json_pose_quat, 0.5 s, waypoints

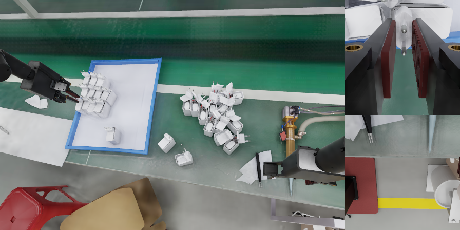R 446 -430 117, 0 3 -100, 0 -100 -3, 86. L 645 338 92, 15 1 -99, -99 2 -15, 12. Camera 330 -252 765, 37 24 -90, 17 -97 -18
{"right": {"position": [0.446, -0.430, 0.117], "rotation": [0.013, -1.000, 0.000, -0.001], "gripper": 0.086}, "left": {"position": [0.645, 0.338, 0.092], "rotation": [0.057, -0.697, 0.713, -0.051], "gripper": 0.012}}

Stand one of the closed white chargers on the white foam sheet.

{"right": {"position": [0.445, -0.429, 0.116], "rotation": [0.013, -1.000, 0.001, 0.000]}, "left": {"position": [0.615, 0.339, 0.093], "rotation": [0.165, -0.679, 0.697, -0.161], "gripper": 0.000}}
